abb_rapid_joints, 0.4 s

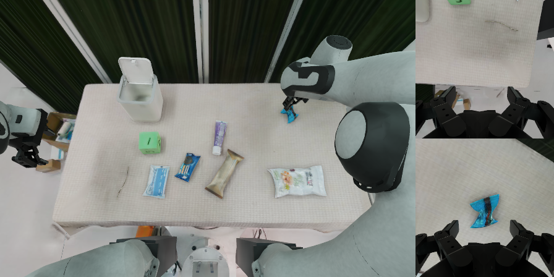R joints -13 27 3 -116 -2 142 -81, 593 -357 82, 0 0 -100, 46 -89 0, 85. L joints 19 -20 17 -150 7 130 72, 328 491 231, 0 0 -100, -100 -7 0, 85. Camera 104 -5 870, 39 1 -92, 2 -100 0
T_ROB_R: MoveAbsJ [-13.1,26.7,3.0,-115.8,-2.2,142.4,-81.3], vmax, fine, tool0;
T_ROB_R: g_MoveTo 84.6;
T_ROB_L: MoveAbsJ [19.5,-19.9,17.1,-149.8,7.4,130.5,71.7], vmax, fine, tool0;
T_ROB_L: g_MoveTo 84.9;

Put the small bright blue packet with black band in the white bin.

T_ROB_R: MoveAbsJ [-13.2,28.6,3.1,-115.7,-2.1,144.1,-81.5], vmax, fine, tool0;
T_ROB_R: g_MoveTo 85.0;
T_ROB_L: g_MoveTo 84.8;
